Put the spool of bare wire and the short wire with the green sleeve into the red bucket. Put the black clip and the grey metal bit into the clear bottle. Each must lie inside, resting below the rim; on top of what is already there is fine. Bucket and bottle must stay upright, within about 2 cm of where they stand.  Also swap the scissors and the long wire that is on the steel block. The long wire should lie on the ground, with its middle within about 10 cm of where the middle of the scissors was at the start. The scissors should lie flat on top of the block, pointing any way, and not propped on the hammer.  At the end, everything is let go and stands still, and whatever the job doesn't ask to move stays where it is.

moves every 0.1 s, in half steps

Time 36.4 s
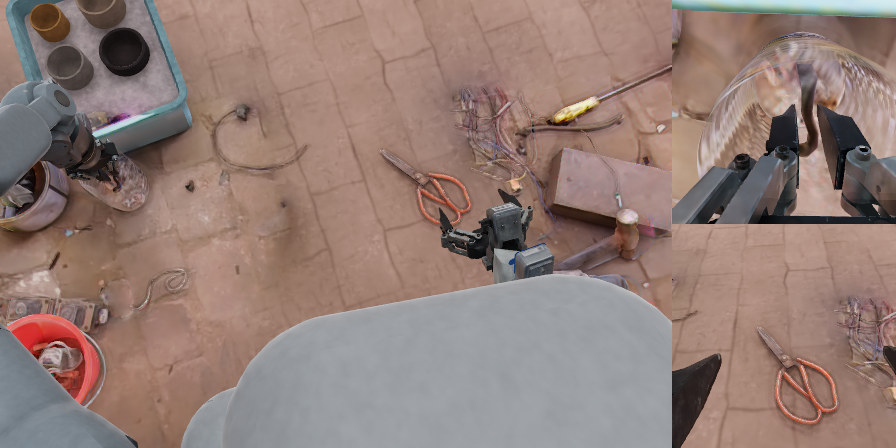C578 R550743314476552582596497529101e598665174 L390778331500600500594500535014e392636270

L497520495
L497520493
L497518493e514502514
L497516495e513500516
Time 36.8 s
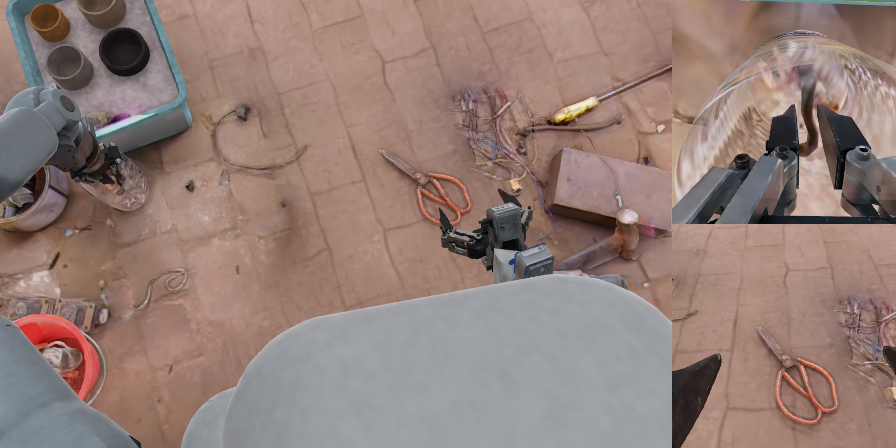C578 R550743314476552582596497529101e598665174 L390782330501600500594499535014e394637271

L492508497500500502514
L494502501500498500506
hold
hold
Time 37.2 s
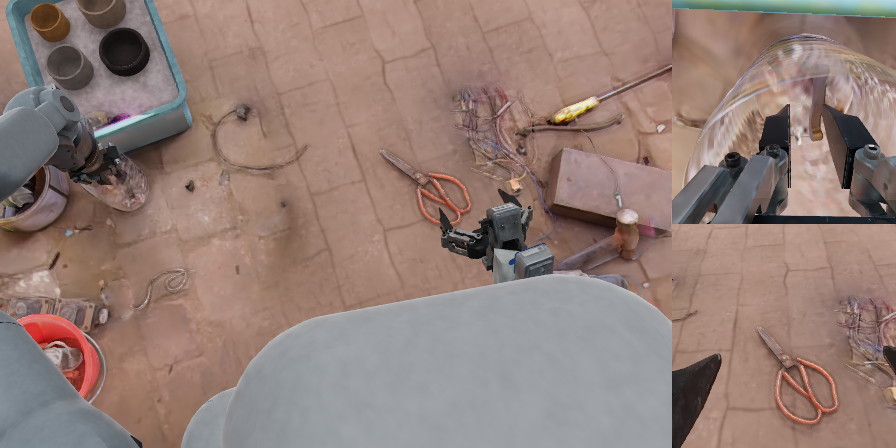C578 R550743314476552582596497529101e598665174 L389782331500600500594500535021e395637272

L501502496
L501502496
L501502496
hold
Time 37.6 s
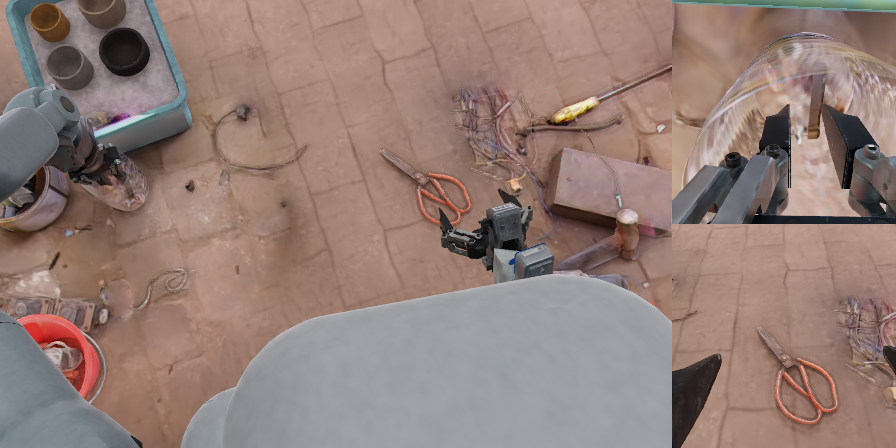C578 R550743314476552582596497529101e598665174 L389782331501600500594500535021e395638272

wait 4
L500458500
L500418500
L502392511504502501500
L511394508504506501500
